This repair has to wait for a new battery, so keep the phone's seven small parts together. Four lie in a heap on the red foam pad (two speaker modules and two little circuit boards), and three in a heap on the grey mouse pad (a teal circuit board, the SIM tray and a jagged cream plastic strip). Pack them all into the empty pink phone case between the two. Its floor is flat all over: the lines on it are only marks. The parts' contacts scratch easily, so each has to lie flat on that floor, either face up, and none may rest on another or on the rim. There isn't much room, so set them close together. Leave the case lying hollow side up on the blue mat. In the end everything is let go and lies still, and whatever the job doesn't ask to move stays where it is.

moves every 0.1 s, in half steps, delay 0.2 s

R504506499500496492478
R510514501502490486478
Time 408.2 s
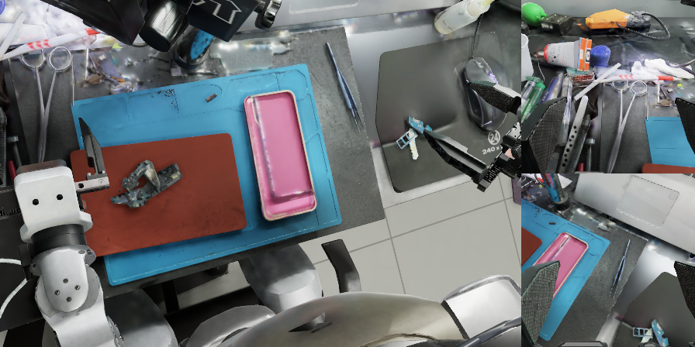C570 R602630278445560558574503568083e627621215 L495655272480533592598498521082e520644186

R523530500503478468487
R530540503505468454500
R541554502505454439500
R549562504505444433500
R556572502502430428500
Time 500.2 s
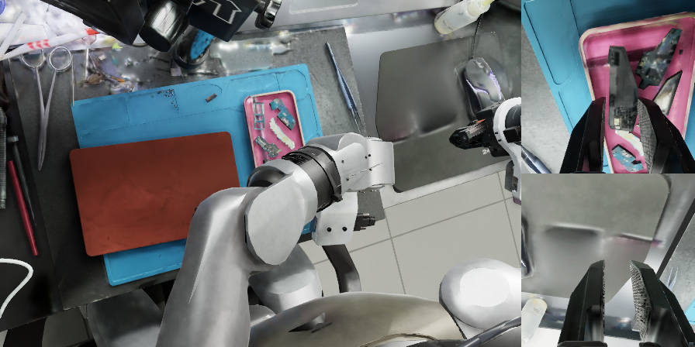C570 R629658274501600500410501457017e626581243 L575675260500600499400500495022e538609244

L500506500
L498506499
L498506499
L500506500
L500506500
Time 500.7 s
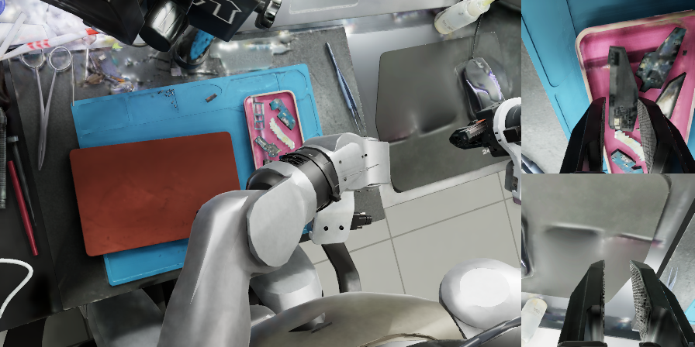C570 R629658274501600500410501457017e626581243 L575676260500600500400500495022e538610244

L498504499
L500500500
L500500500
hold
hold
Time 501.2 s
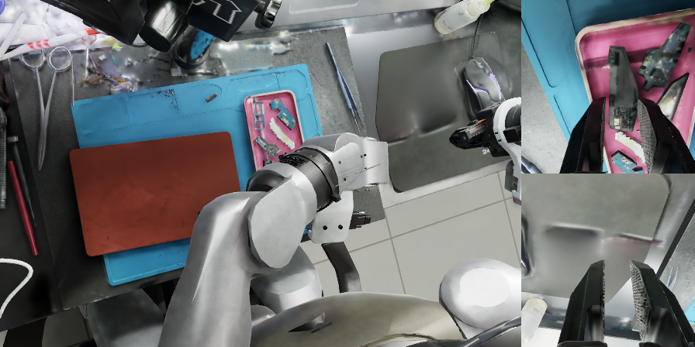C570 R629658274501600500410501457017e626581243 L576677260500600500400500495022e539610244

hold
hold
L498500499500500500514
L500500500500500500505
hold
hold
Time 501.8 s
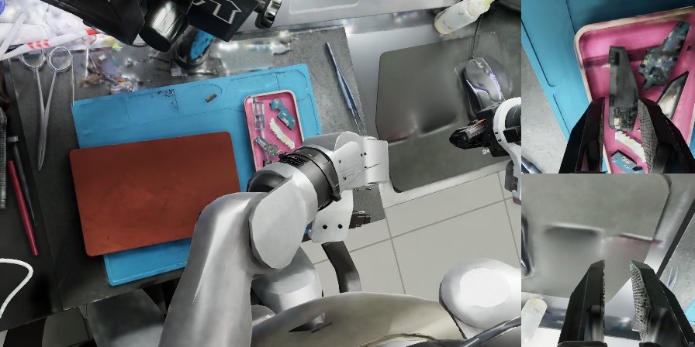C570 R629658274501600500410501457017e626581243 L575677260499600499400499495028e539610244

hold
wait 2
L502488499
L501476498
L501430498
L498392499
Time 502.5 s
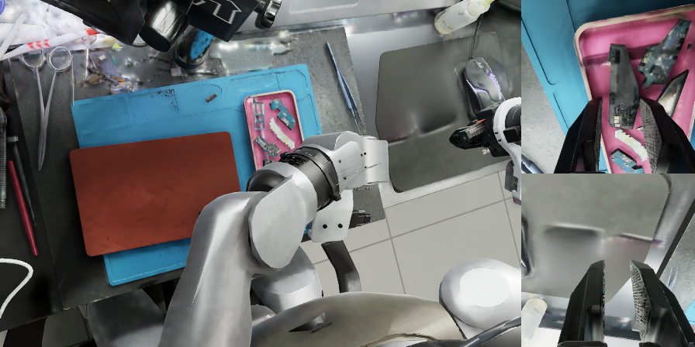C570 R629658274501600500410501457017e626581243 L576675260501600500400501496026e537607244

L497370495
L496370484
L480398482
L464424481
L445460480
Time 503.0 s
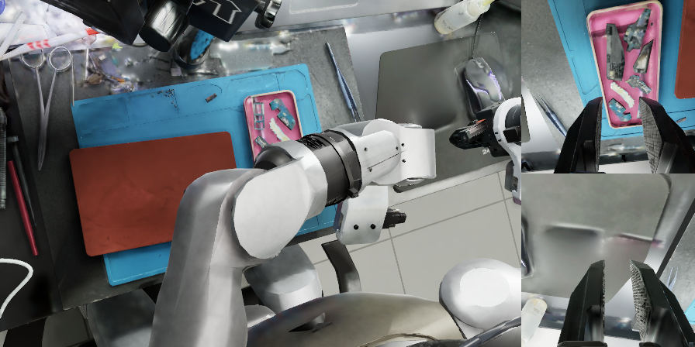C570 R629658274501600500410501457017e626581243 L573652261500600501400500495026e530595248

L433478480e432460499
L423490480e425462493
L415496477
L415498475
L417496478
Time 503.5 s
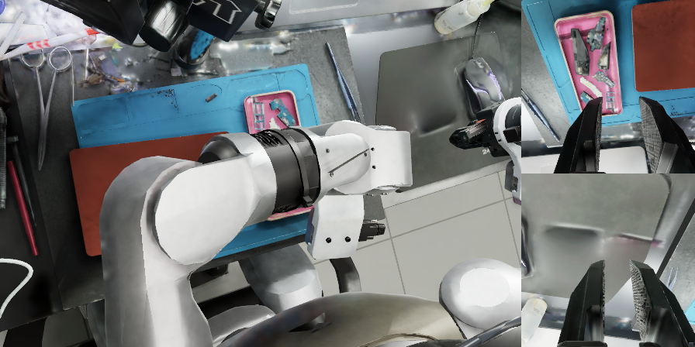C570 R629658274501600500410501457017e626581243 L558647257500600500400500495026e515588248

L424498482
L432498484
L451498488
L465498492
L482496497
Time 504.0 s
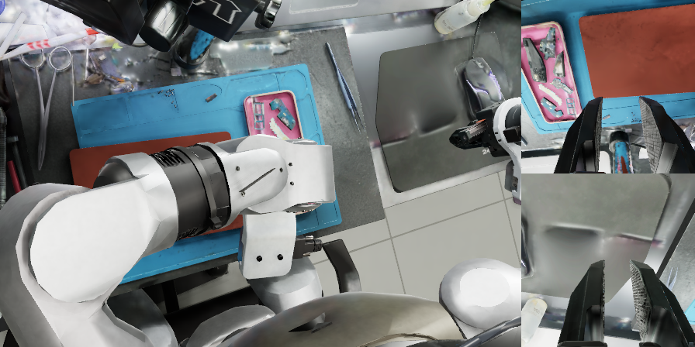C570 R629658274501600500410501457017e626581243 L542647254500600499400500494026e502585244

L490496499
L495496503
L495496503
L497496503
L497496503
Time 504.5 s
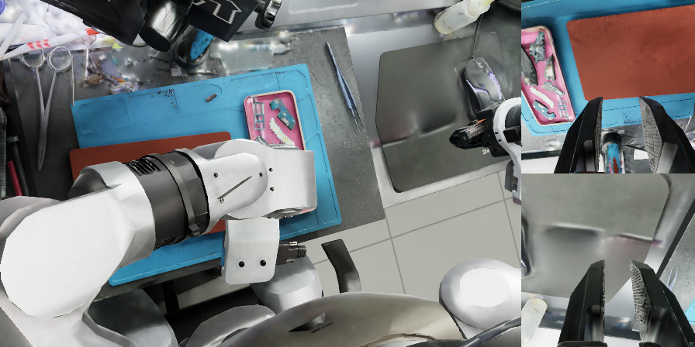C570 R629658274501600500410501457017e626581243 L541647253500600499400500495026e499585242

L497496503
L499496502
hold
hold
hold
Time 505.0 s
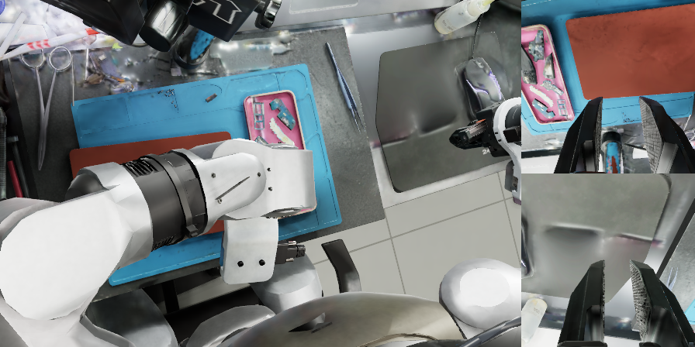C570 R629658274501600500410501457017e626581243 L540647253500600499400500495026e499585242

hold
hold
hold
hold
hold
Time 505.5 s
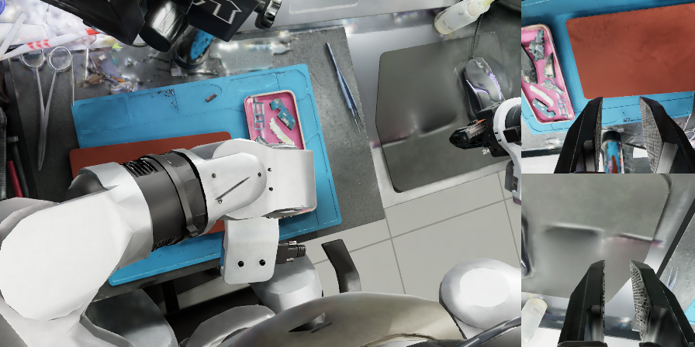C570 R629658274501600500410501457017e626581243 L540647253500600499400500495026e499585242

hold
hold
hold
hold
hold
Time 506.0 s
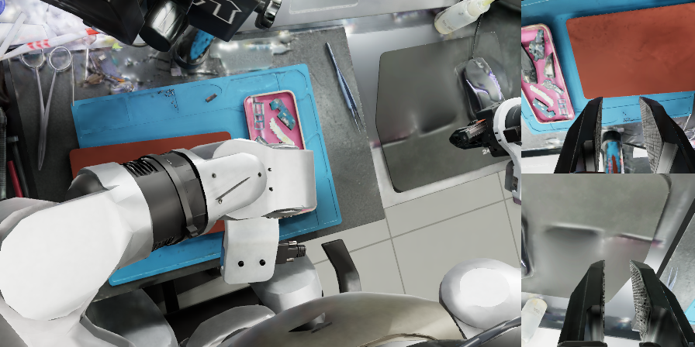C570 R629658274501600500410501457017e626581243 L540647253500600499400500495026e499585242

hold
hold
hold
hold
hold
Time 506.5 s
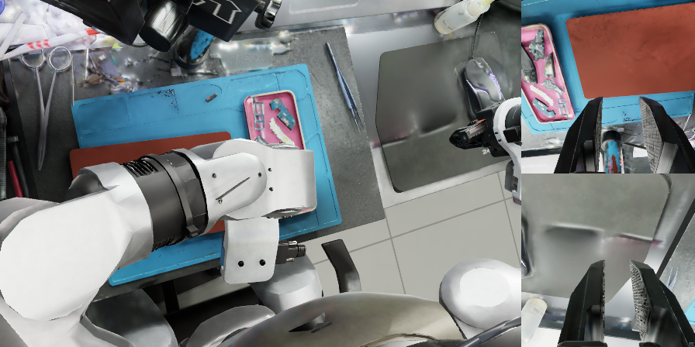C570 R629658274501600500410501457017e626581243 L540647253500600499400500495026e499585242

done
